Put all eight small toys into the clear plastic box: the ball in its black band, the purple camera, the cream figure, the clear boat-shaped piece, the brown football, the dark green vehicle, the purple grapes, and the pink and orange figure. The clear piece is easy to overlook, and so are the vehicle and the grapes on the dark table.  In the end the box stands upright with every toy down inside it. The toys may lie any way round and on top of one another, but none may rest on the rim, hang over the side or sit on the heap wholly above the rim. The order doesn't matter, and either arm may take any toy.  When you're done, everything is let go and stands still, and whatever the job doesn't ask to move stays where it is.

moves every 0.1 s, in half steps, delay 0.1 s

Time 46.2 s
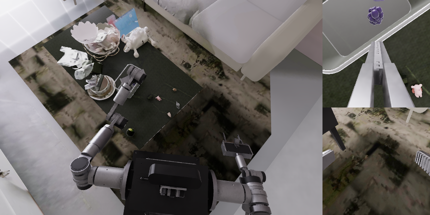C569 R623777311511561578599498487093e622757184 L457772402495596527591493541000e435724323

L542518465496546504500
L548518463496560504500
L546522465496564504514
L541522467496564504506
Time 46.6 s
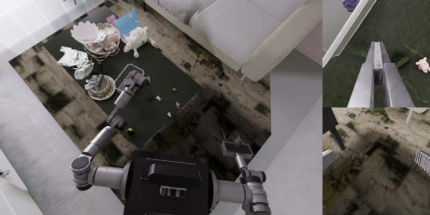C569 R623777311511561578599498487093e622757184 L467775396503597525600496504002e434729321

L539524470496562502526
L539526472496562502524
L539534472496564504540
L540542476498562504531
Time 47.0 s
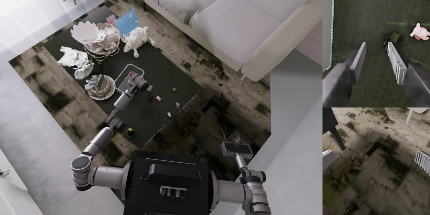C569 R623777311511561578599498487093e622757184 L476780389511597520590498457033e432731320

L531546485498550502518
L519546494498538502505
L510526499498518502500
L502506500
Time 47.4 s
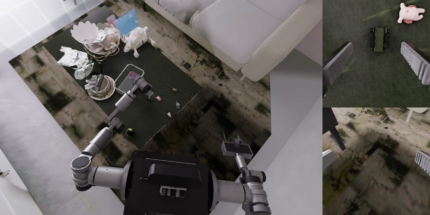C569 R623777311511561578599498487093e622757184 L481790386515598514571499429057e431732320

hold
hold
hold
L508522501500504500500
L514544502500506500500
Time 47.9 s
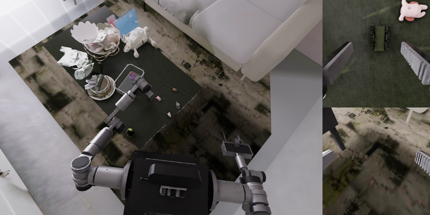C569 R623777311511561578599498487093e622757184 L481791387515598513570499429057e431732320

L514550502500506500500
L511550505
L506538503
L504524502
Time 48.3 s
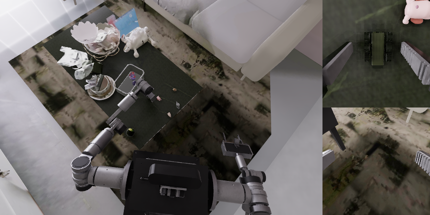C569 R623777311511561578599498487093e622757184 L483801388515598513568499427057e433733319

L502512502500502500460
L502506502500502500460
L502502500500500500460
L500500500500500500466
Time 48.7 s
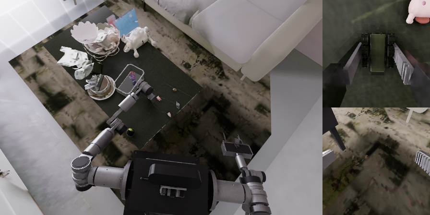C569 R623777311511561578599498487093e622757184 L484803388515598513567499426031e434733319

L500500500500500500472
L500500500500500500472
L498478500500498500472
L494454503
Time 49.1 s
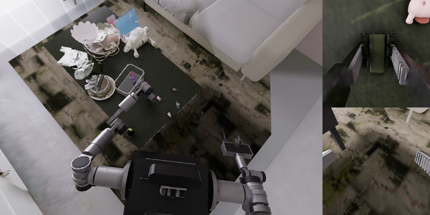C569 R623777311511561578599498487093e622757184 L484803387515598513567499426029e434732319

L479422512504496502490
L462400520504492502490
L437400531504490502490
L420406541506488501490
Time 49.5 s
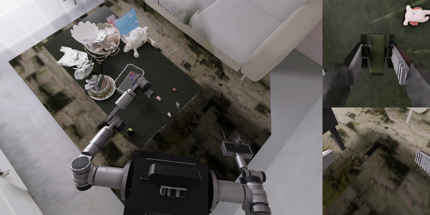C569 R623777311511561578599498487093e622757184 L478786390514598515570501429029e431728322

L401428551506486503490
L391446556506486503490
L388478558506486503490
L390504560506486503490
